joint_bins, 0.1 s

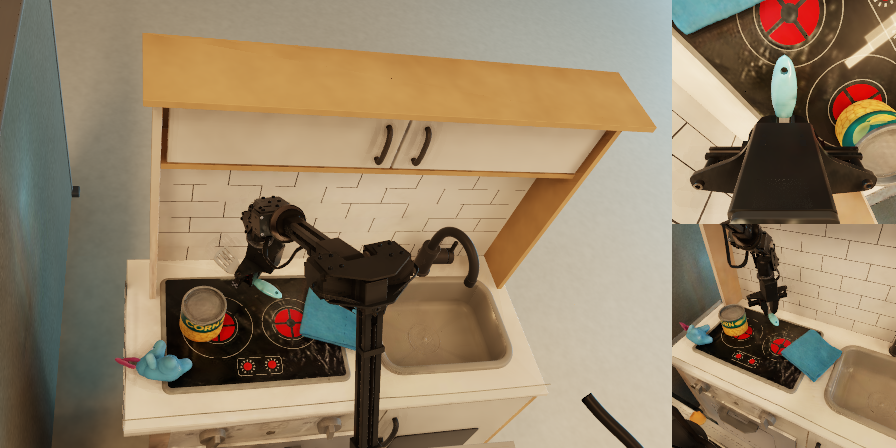R joints 14 28 6 3 54 140, 359 93 50, 1 1 -100, -79 62 0, 12. Camera -209 241 879, 61 -27 -75, -15 -96 23

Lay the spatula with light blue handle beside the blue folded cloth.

128 128 128 128 128 128 0
